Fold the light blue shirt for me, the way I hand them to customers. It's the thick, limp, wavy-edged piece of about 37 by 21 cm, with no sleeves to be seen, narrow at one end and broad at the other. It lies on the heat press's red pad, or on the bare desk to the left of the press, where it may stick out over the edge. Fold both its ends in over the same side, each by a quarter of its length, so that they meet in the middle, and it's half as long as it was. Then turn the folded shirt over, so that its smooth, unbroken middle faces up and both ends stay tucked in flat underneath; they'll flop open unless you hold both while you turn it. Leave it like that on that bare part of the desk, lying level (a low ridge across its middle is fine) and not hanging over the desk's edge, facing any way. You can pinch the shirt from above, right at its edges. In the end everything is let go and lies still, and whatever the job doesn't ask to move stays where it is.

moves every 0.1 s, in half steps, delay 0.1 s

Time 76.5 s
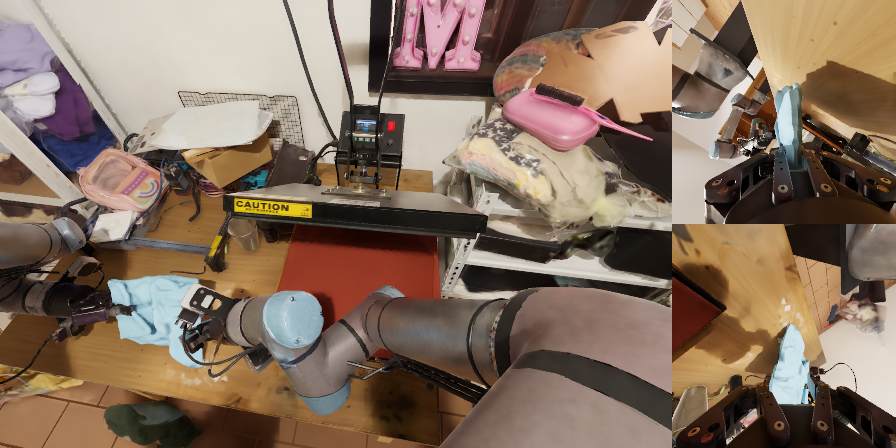C552 R422657309425562521445459427059 L382660322599503489508554583020

R505520504487470518506 L498498496508500498490
R505516509488474515514
R502510512490478515509
R501508515490480512507
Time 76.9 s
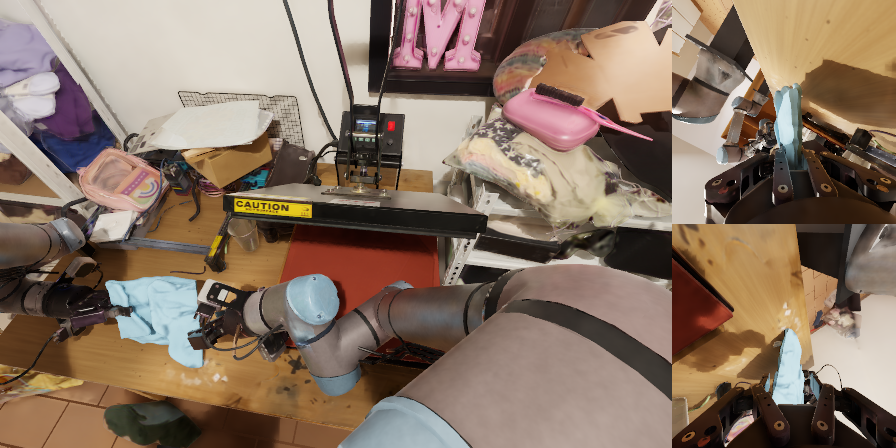C552 R422660309419557508458452423066 L382660321599502489509550586020

R501508515492482511507
R501506515494484510500
R503506514495486507500
R502504512495488507507
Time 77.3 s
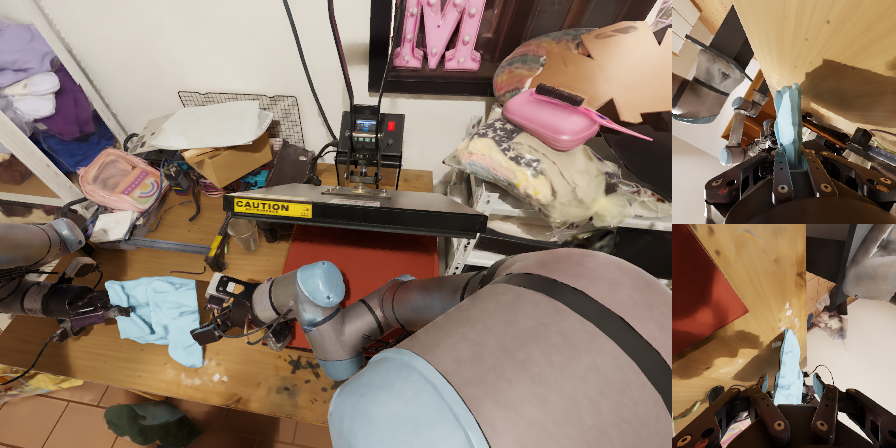C552 R422661311416554500467447422073 L382660321599502489509550586020

R502504512497490506506
R502502512496490505506
R501502511496492505506
R501502511497492504500
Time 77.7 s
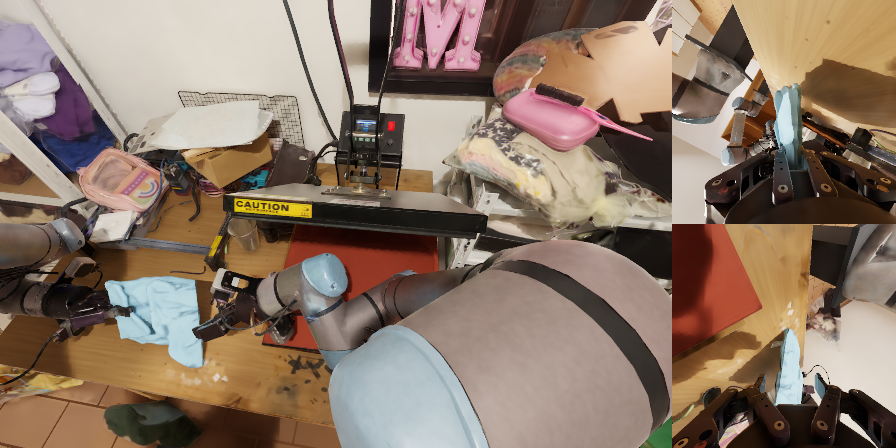C552 R422661312414551495472445421079 L382660321599502489509550586020

R501502511497492504500
R501502511497494504500
R501502511497494504500
R501502511497494504500
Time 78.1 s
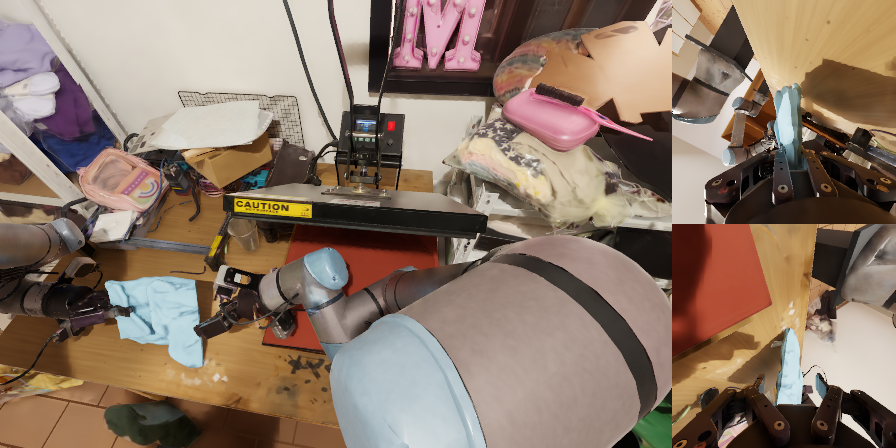C552 R422662313414550492475444421080 L382660321599502489509550586020

R500502509497494504500
R500502509497494504500
R500502509497494504500
R501502511497494504500
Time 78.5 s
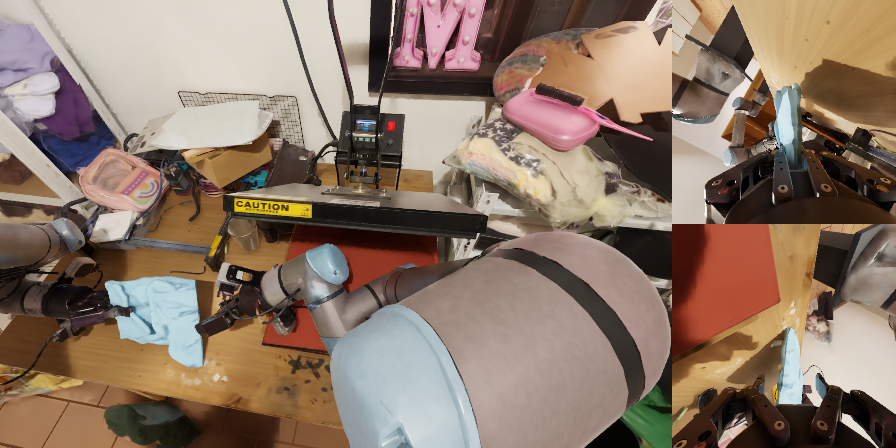C552 R422662314413549489478443421080 L382660321599502489509550586020

R502500508497494504500
R501500506
R502500504
hold
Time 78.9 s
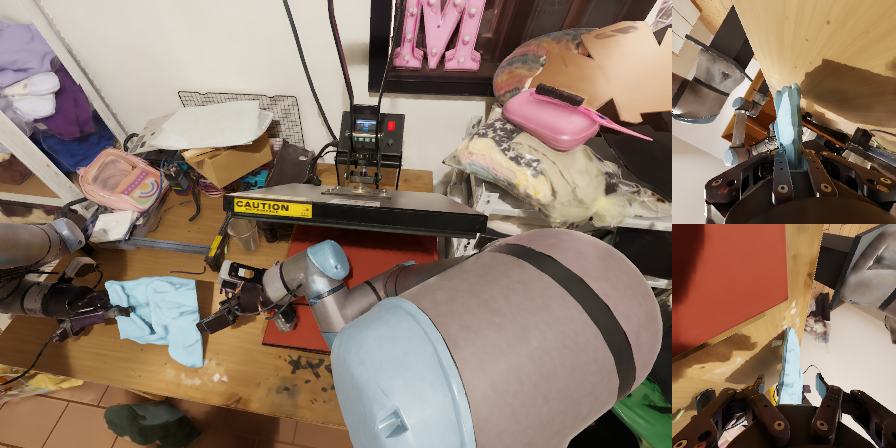C552 R422662315413547486481442421080 L382660321599502489509550586020

hold
hold
hold
hold
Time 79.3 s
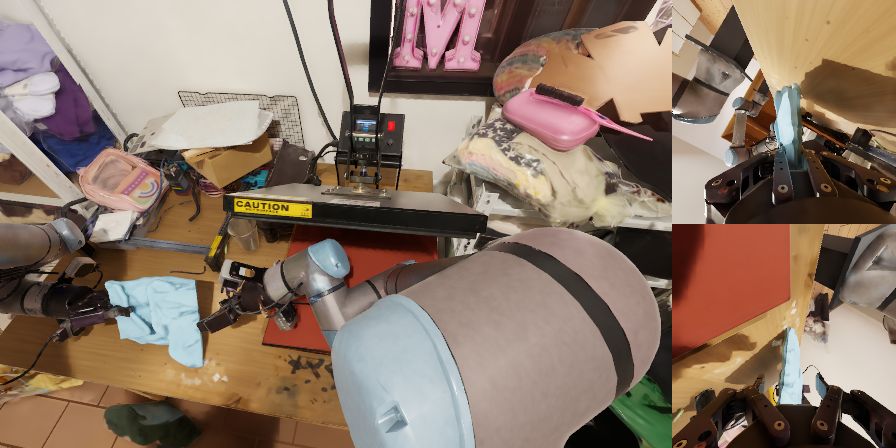C552 R422662315413547486482441421080 L382660321599502489509550586020

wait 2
R488500502500500500495
R475500504500500500495
R464500505500500500495
R455500506
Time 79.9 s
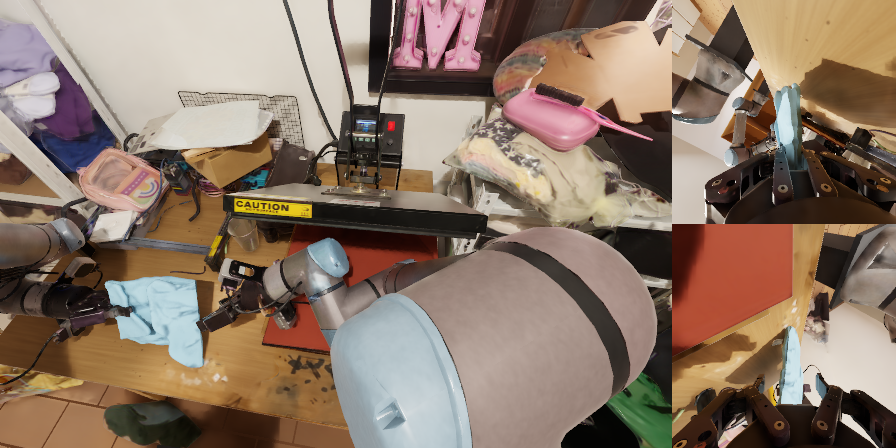C552 R422662315413547486481441421078 L382660321599502489509550586020

R453500505
R453500505498498501500
R451502506498498501495
R451502506496498502495
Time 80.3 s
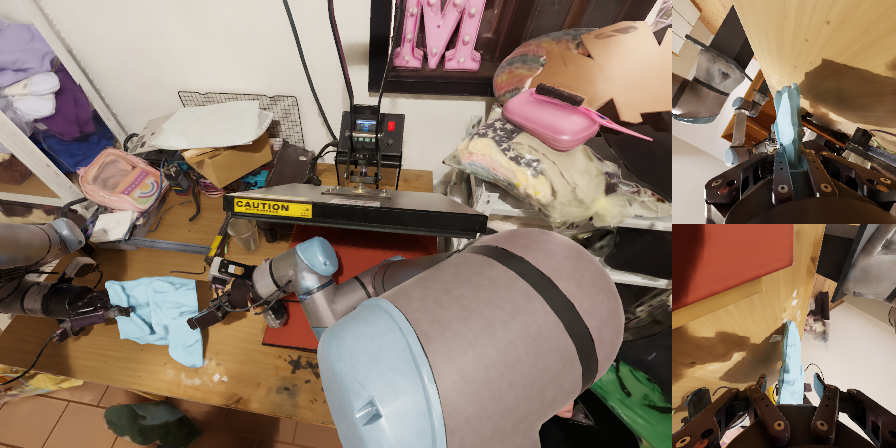C552 R416662316413547485482441421074 L382660321599502489509550586020

R453502505496498502495
R464500501503498501470
R475500500507496501473
R483498498512496501460
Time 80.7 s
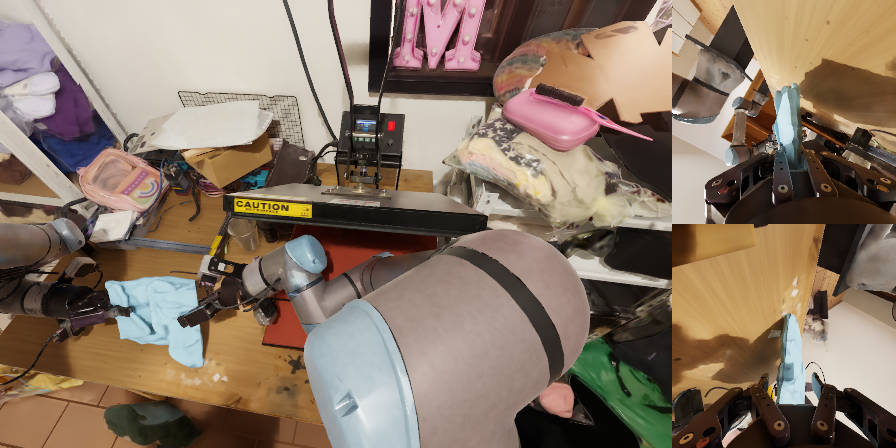C552 R411662317413546484483440422069 L382660321599502489509550586020

R489498497514496501460
R492488493524496499460 L501490497511502499490
R494476489533496498474 L500478496520502496490
R496470488537496496484 L499474494525502496490
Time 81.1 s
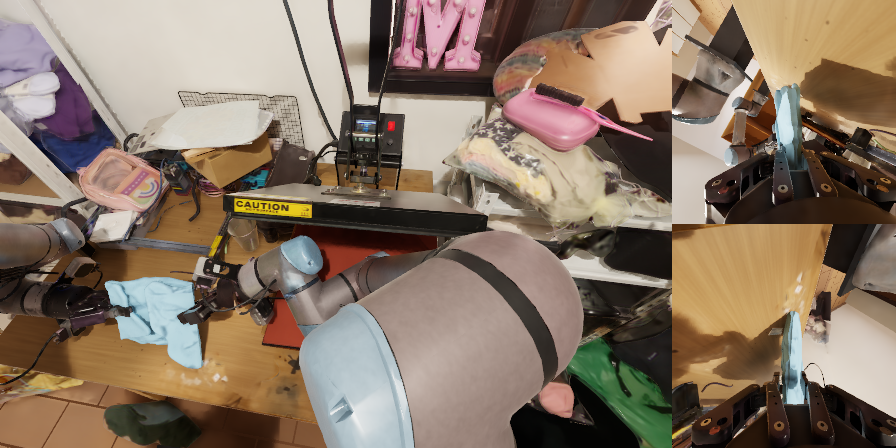C552 R410662317413547486484445418032 L382660321599502489509549587020

R498460488541496496489 L499464494529502496490
R498456488541498496500 L498458492531502495490
R498452488541498496500 L498454492531502495490
R497458490532498497500 L498462492527502495490
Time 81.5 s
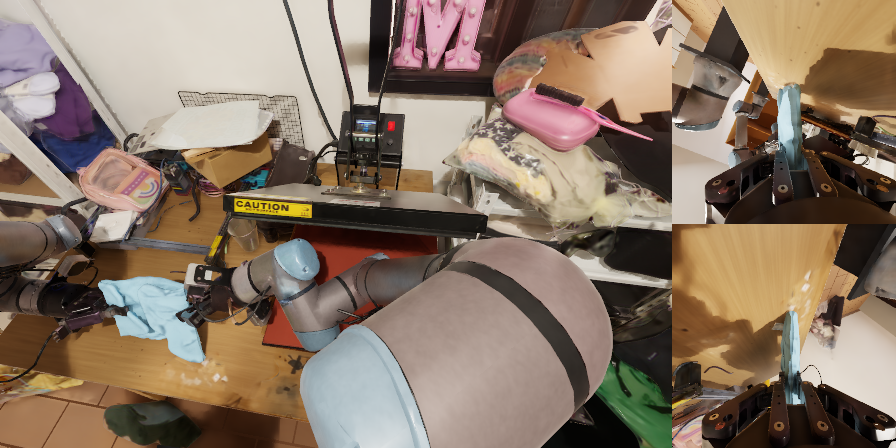C552 R409658316414550492484459410019 L382656320599501488511539592020

R498462492538496496500 L498462492535504493490
R499464494547492495500 L498464492544506493490
R499468494555490493500 L498468492552506491490
R500470496562488492500 L498472492559508491490
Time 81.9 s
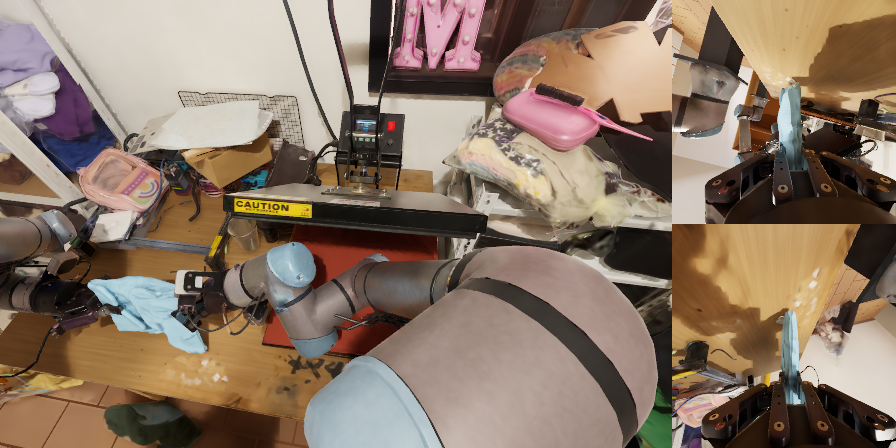C552 R409654316415552499485474404019 L381652319599500487513525596020

R499476498563484491500 L500480496562512492490
R500482500563482491500 L501486497563516491490
R499486503562478490500 L501492502564518493490
R499490507562476490500 L502494504564520493490
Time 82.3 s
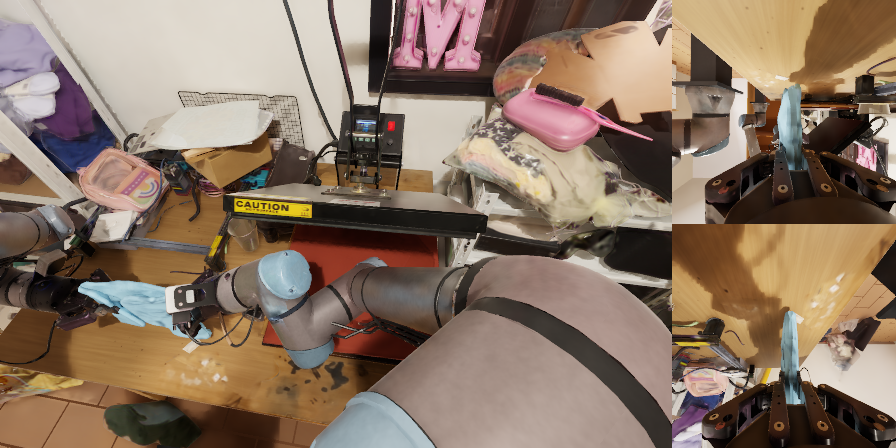C552 R409651316416554508490500400019 L381649319598501482518500598020

R498492508563476487500 L501496506562522494490
R498492510563474487500 L501498506562522494490
R498496510561474483500 L501502506562522497490
R498496510560474482500 L503504505561522499490
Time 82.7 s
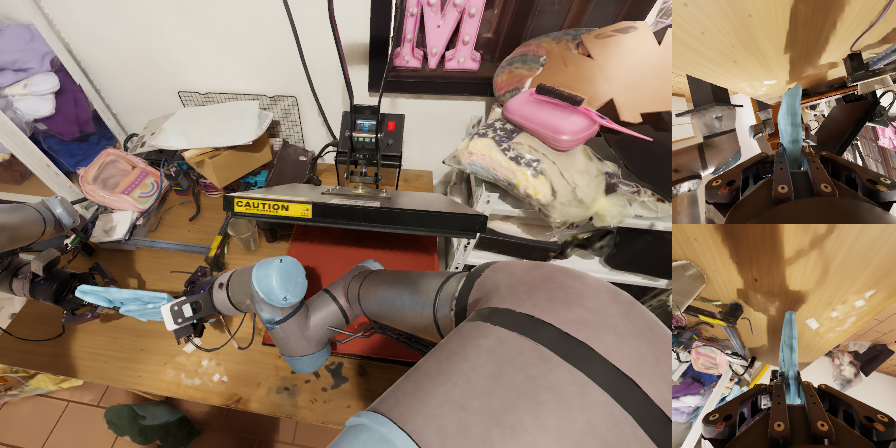C552 R409651317418555514501526403019 L381649319597504475526474593020

R498500510557474479500 L503510505560522502490
R496502509556474477500 L503514505561522504490
R495506507556474477500 L503518505559522505490
R494508506555472475500 L504522503559522505490
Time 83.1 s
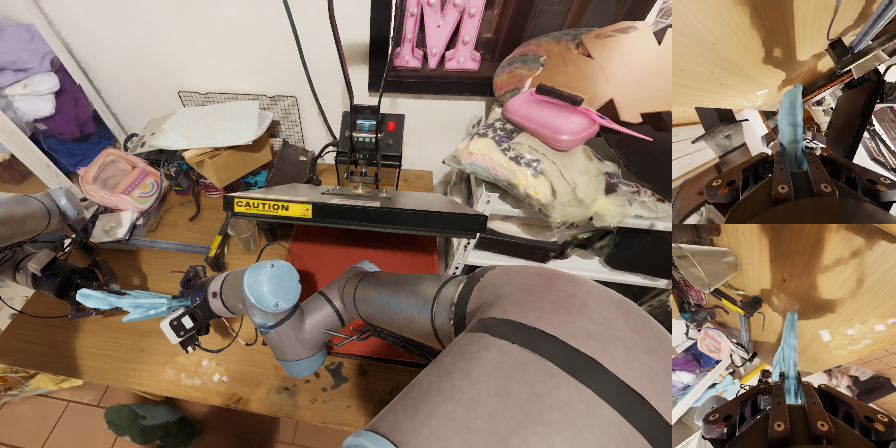C552 R409652318421558519514548413019 L382650320594512468534451581020

R493512504556474473500 L505526502560520507490
R492516502555476471500 L504530500561518508490
R491522500557478470500 L504534498562518510490
R490528498556480468500 L504538498562516510490
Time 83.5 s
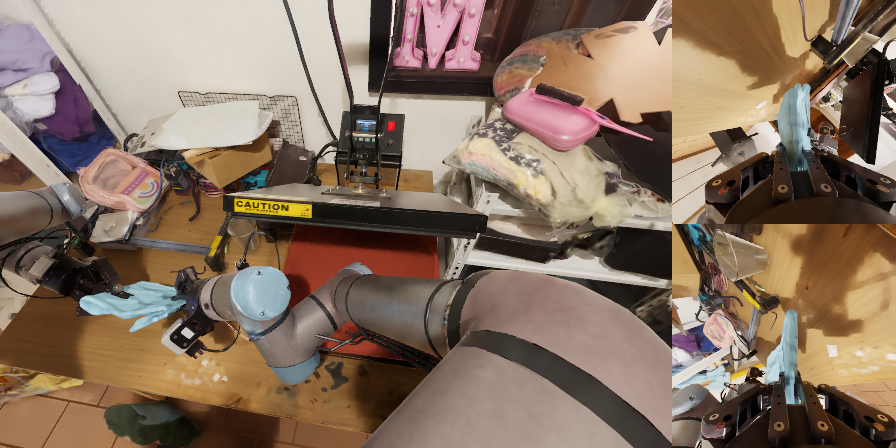C552 R409653319425562525529564429019 L382654320591523464541434563020

R489534497557480467500 L505542497563516512490
R488536495557480467500 L505546497563516512490
R489538492553484467500 L505548497560514511490
R489540492550488467500 L504548495557512513490
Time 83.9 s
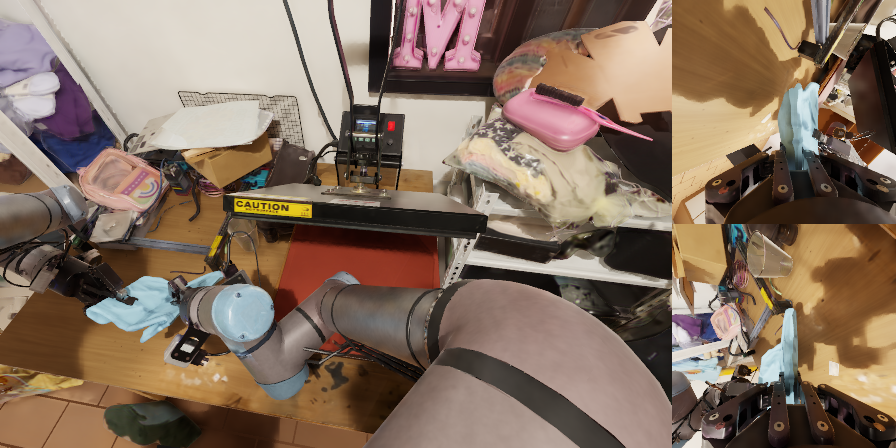C552 R408657320431564534543574448019 L382659320587536466548423541020

R491530491537492476500 L504536495541508510490
R489530492533494478500 L504536495540506511490
R488532490533494478500 L506538494537504510490
R491528491526494481500 L506532494532504508490
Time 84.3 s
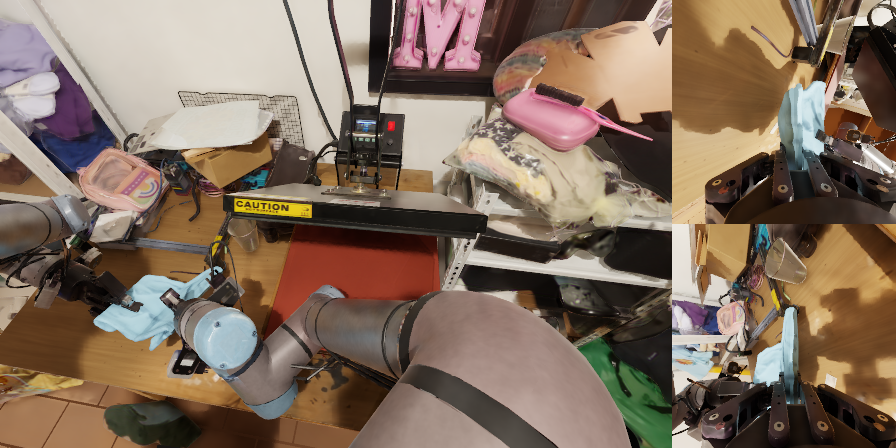C552 R407661319438565543554576463019 L383664319584547471553419523020

R490530490530494480500 L506534494532504510490
R489534488531494477500 L505536493535504511490
R489530488526496481500 L503532494532502508490
R491534487528496481500 L502534492532502510490
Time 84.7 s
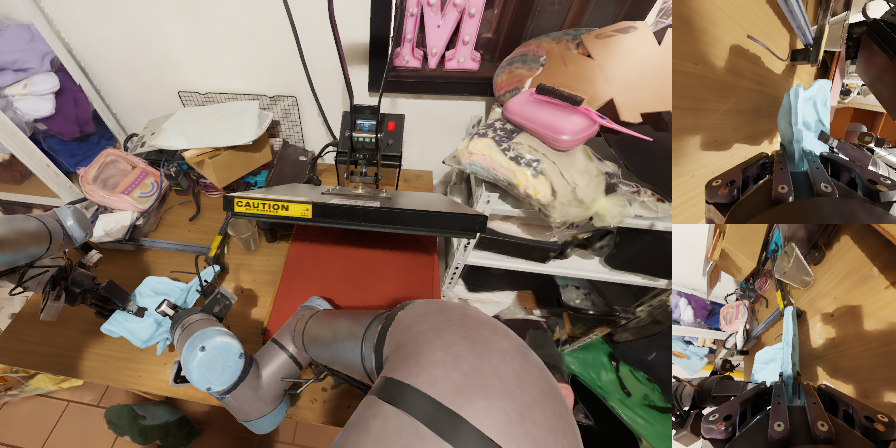C552 R406665318442565550561575474019 L383669319581554477557419510020

R492536484530496480500 L502536492534502509490
R493534486526496481500 L502532492532502508490
R494536485520496483500 L502532490523502506514
R495538482513498486500 L500532487515502503505
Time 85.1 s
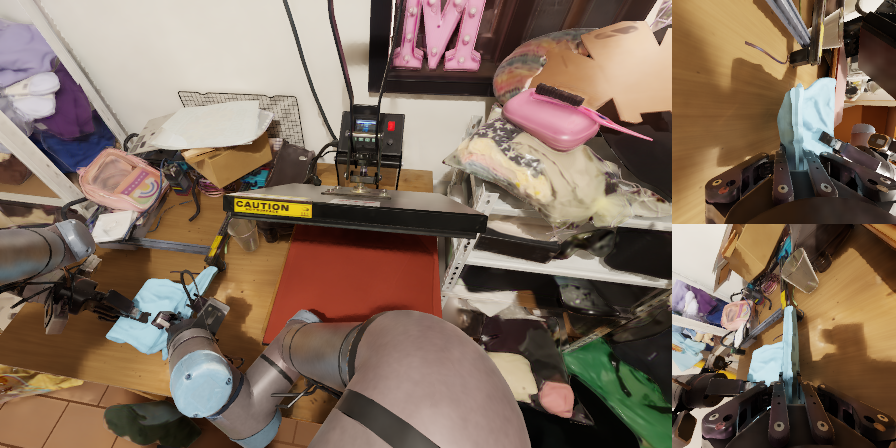C552 R405669317447563557568572483019 L383673318578560484561420498019

R495540482506498490500 L499532485508500502505
R501536481502498490519 L488528490504500500519
R509532482500498491519 L478526493501500497519
R512524485500500491519 L470522498500500496509
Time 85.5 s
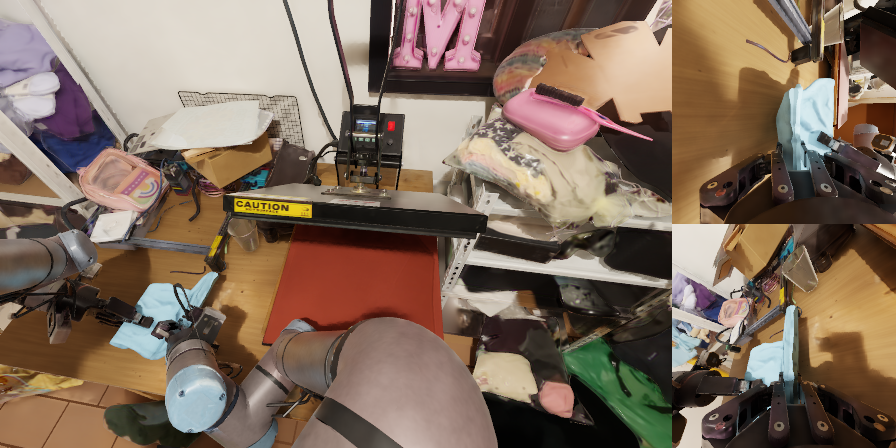C552 R405674315449564558571569487019 L383676317578562486561421494026

R520520483501500493522 L461514503500500496517
R525518480499500494512 L457510505498500496510
R527516479 L453506505
R524510481 L459504504
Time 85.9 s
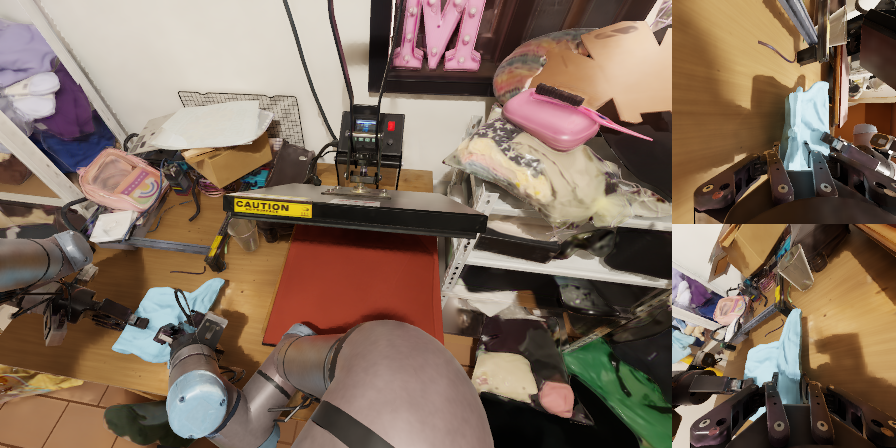C552 R407677314452565558573567486039 L379678317579560486560420494039

R525504480 L457504505
R527502479 L457502505499500498500
R531500477501500497500 L454502506
R529500478 L458502506
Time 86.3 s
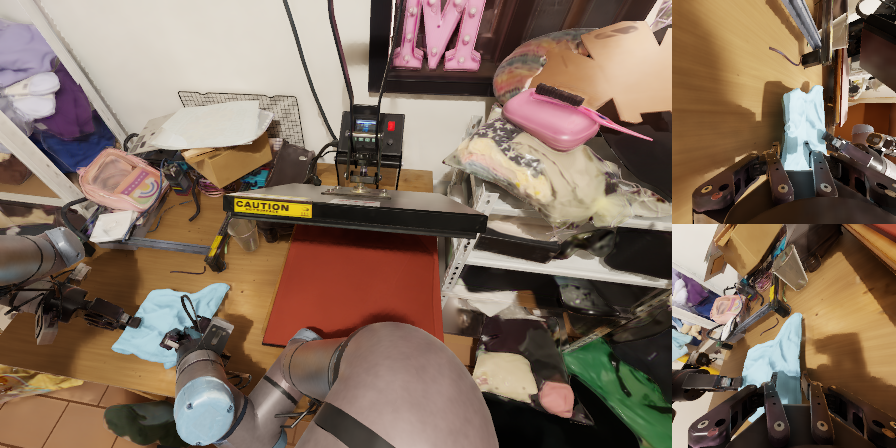C552 R410678311452566558574566486041 L374679317579560486560420494041

R530490480 L462496504
R529482478 L463490504
R529474478 L465486503
R529470478 L465484503
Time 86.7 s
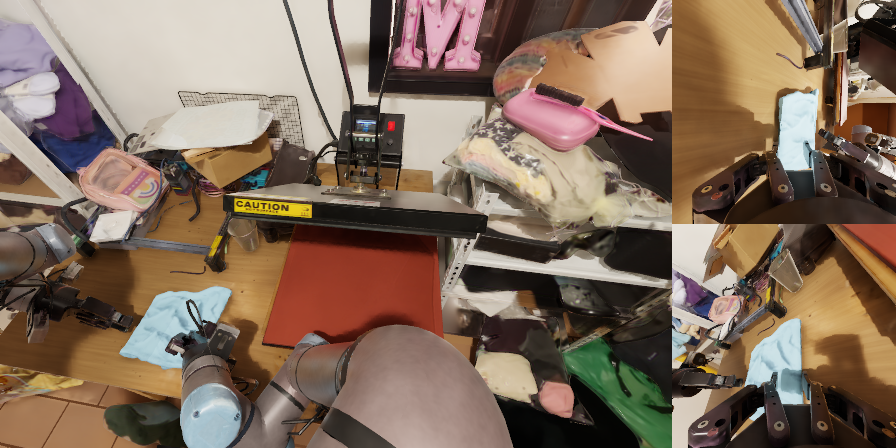C552 R414678309453567558575565486041 L369679318579560486559420494041

R525474482 L472486503
R519468485500500500540 L479478502499500498540
R514462488500500500540 L483472502499500498540
R512456489500500500540 L485464501499500498540
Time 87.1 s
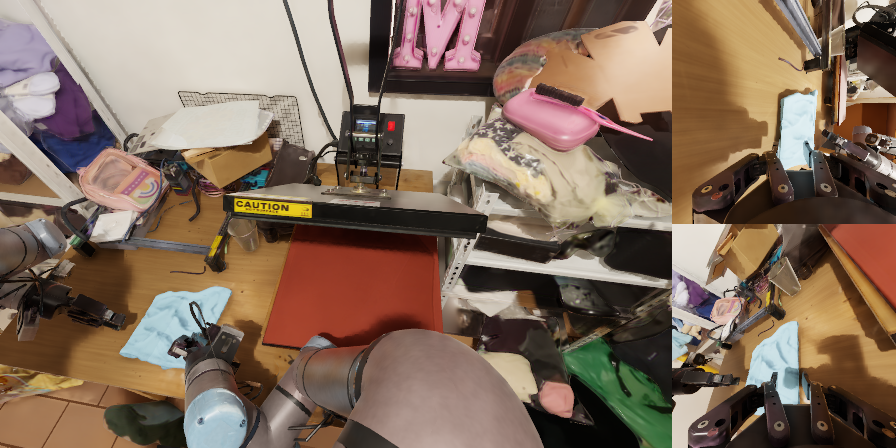C552 R417675307453567558575565486041 L366676319579559486559420494041

R511452492500500500540 L487458500500500500540
R511450492501500502535 L487452500502500499537
R511448492501500502519 L488450502502500499522
R511448492501500502506 L488450502500500500507
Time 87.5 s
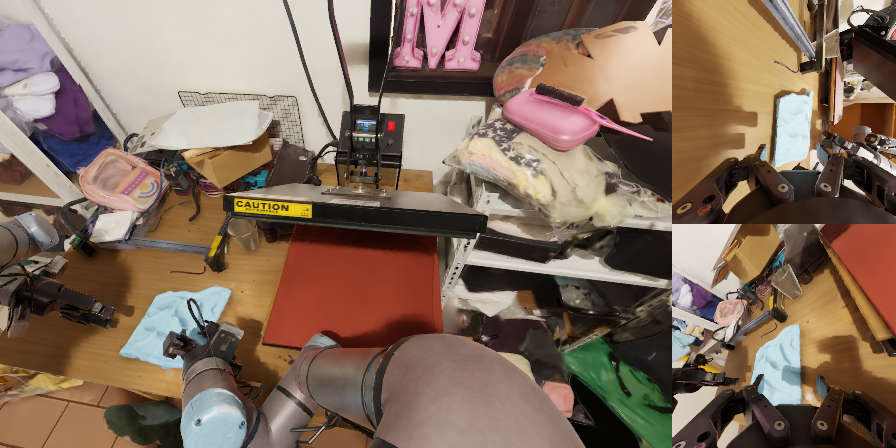C552 R418670306453567558575565486081 L364672319580559485559419494080

R510454493500500500507 L489454501500498500506
R506464494 L491466500
R504476495 L495478498
R503486496 L496486500
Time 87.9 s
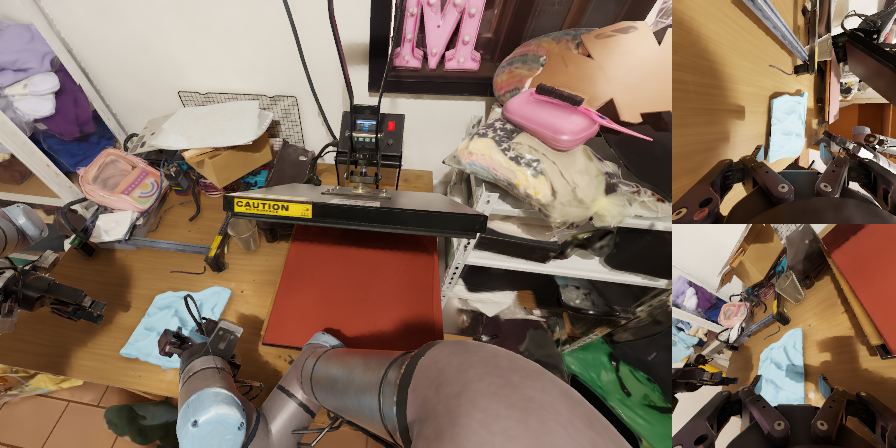C552 R419665305453566558575565486087 L363667319580559486558419494087

R501492497 L497492499
R501494497 L498496501
R501496497
R501496497
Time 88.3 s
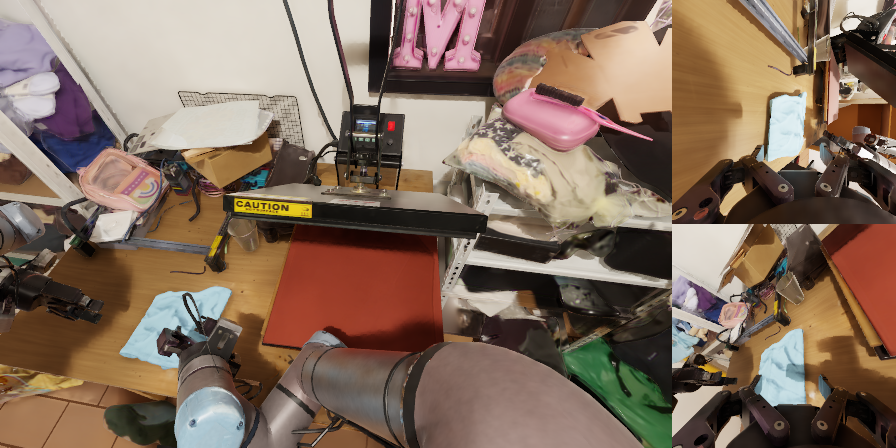C552 R419664305453567558575565486087 L363666319580559486559419495087

hold
hold
hold
hold
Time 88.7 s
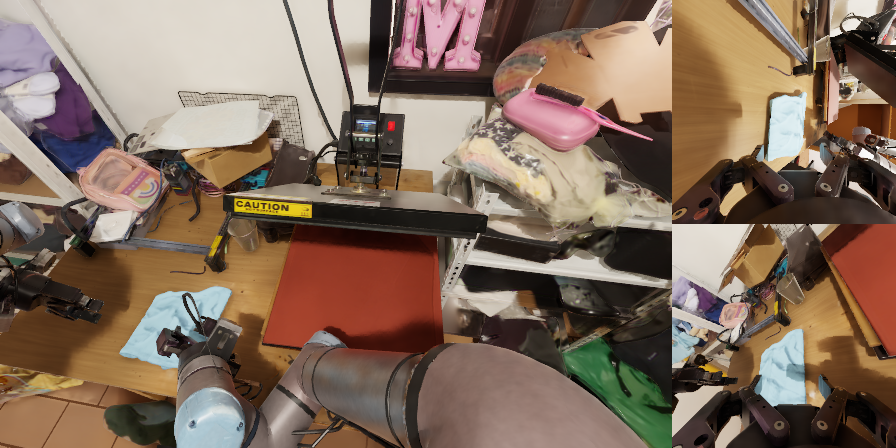C552 R419663305453566558575565486087 L363666319580559486559419495087

hold
hold
hold
hold
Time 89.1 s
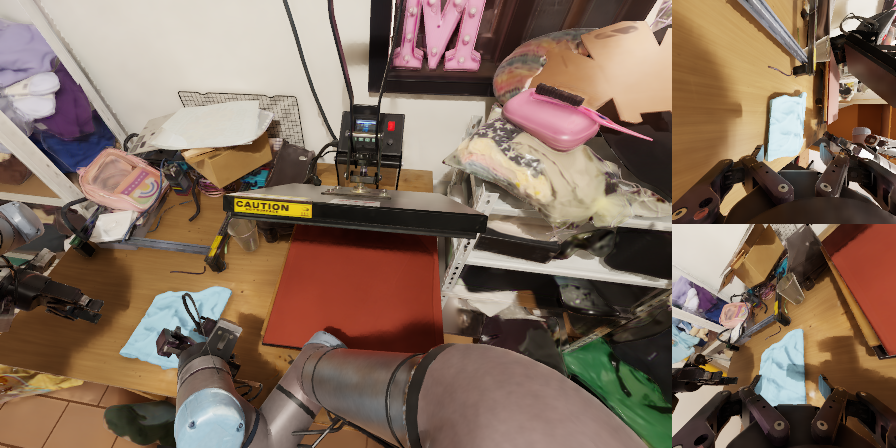C552 R419663305453566558575565486087 L363666319580559486559419495087

hold
hold
hold
hold
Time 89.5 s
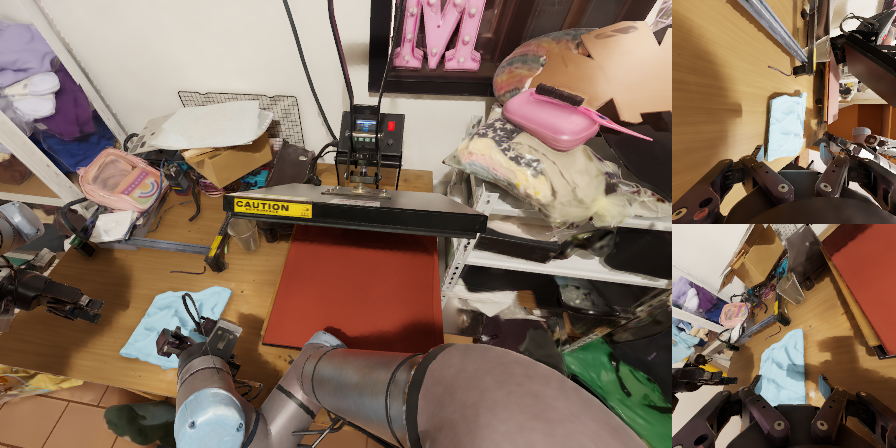C552 R419663305453566558575565486087 L363666319580559486559419495087

hold
hold
hold
hold
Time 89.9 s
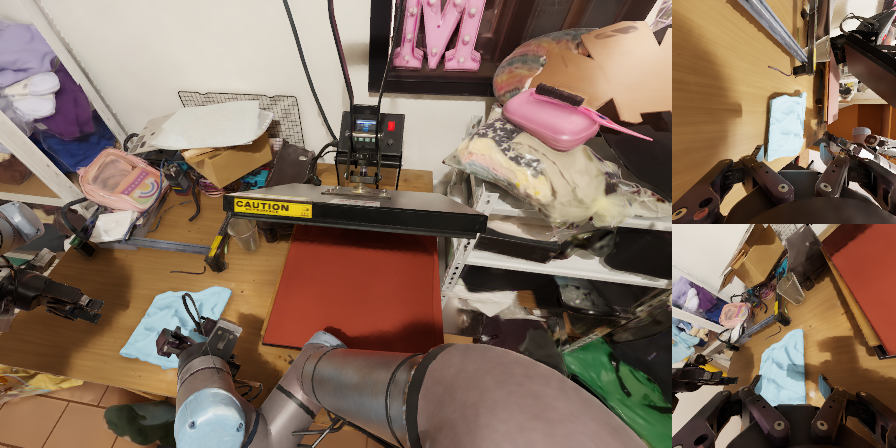C552 R419663305453566558575565486087 L363666319580559486559419495087

done
